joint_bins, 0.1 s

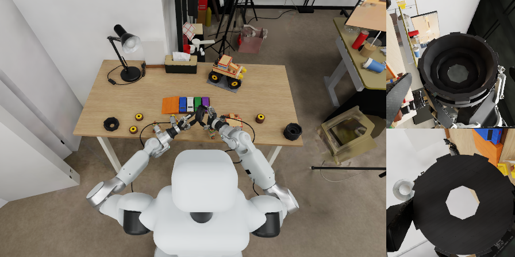R joints -40 59 4 114 150 12 39, 580 6 188, 70 67 -24, -44 14 -89, 92. L joints 36 -49 14 -91 -125 20 26, 565 14 185, 51 -82 26, -28 13 95, 100. Camera -171 20 1177, 55 2 -84, 2 -100 -1

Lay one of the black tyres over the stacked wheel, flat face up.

128 128 128 128 128 128 128 194 133 135 126 126 128 129 135 255
